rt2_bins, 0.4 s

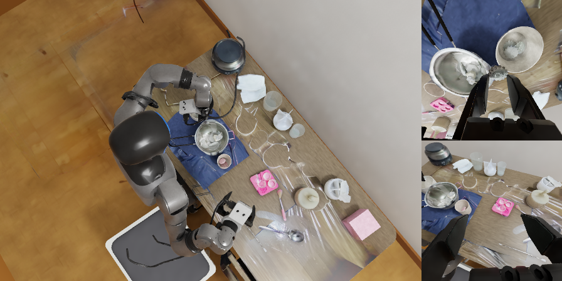R 163 -273 205, 75 32 -58, 38 -93 -3, 82. L 256 66 106, 0 0 -100, 61 79 0, 27. Camera 81 -214 1182, 12 17 -98, 80 -60 0

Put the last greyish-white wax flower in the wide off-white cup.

0 128 128 128 128 128 128 0 132 157 114 128 128 127 205
